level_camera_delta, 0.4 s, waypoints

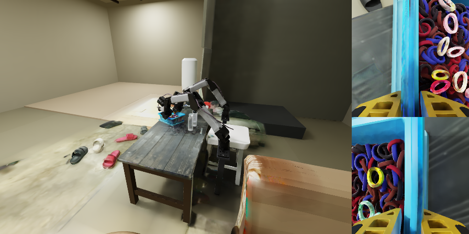R -7 545 1384, -44 90 5, 72 32 61, 14. L -89 540 1253, -9 82 56, 69 -35 63, 13. Camera 1025, 0 39 92, 100 0 0

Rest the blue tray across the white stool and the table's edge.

R502460502500500500486 L497461498501501502487
